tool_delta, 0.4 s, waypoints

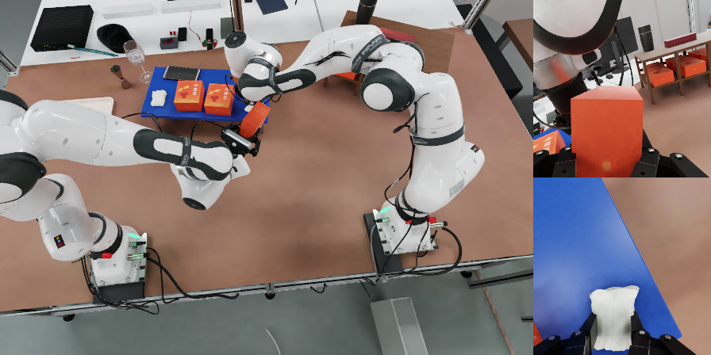R -77 982 801, 9 99 10, 86 -3 -51, 37. L -72 854 600, 41 23 88, 84 27 -46, 50. Camera 1136, -2 90 43, 100 2 0

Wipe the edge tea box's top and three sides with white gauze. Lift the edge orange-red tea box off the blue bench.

R497493502502502500539 L523527502504493494461
